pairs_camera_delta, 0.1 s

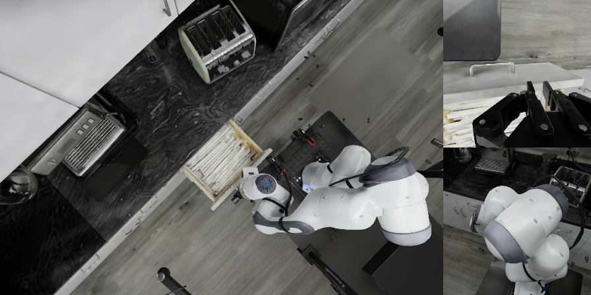R 76 208 1221, -22 24 95, -67 67 -33, 20. Camera 1239, 0 -9 -100

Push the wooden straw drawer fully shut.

position x=+4 y=+13 z=+40 rotation rx=+0.9 ry=+0.4 rz=+0.9 grip=-1
